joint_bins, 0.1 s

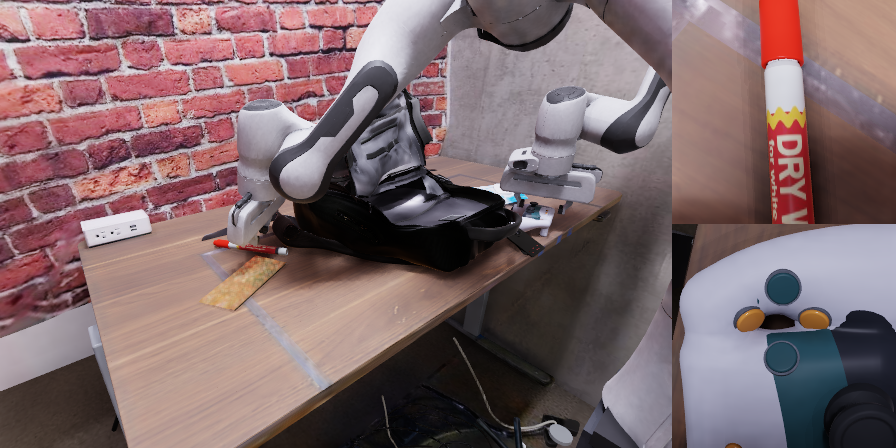R joints 134 -16 -135 -156 -75 153 8, 351 -219 62, 7 -25 -97, 96 28 -1, 78. L joints -16 53 31 -96 -54 149 59, 683 404 52, 25 -1 -97, 54 -83 15, 31. Camera 36 715 377, 71 -58 -40, -63 -77 0

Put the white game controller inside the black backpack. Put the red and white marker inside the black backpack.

128 124 127 130 123 126 131 255 129 131 127 130 127 128 128 104
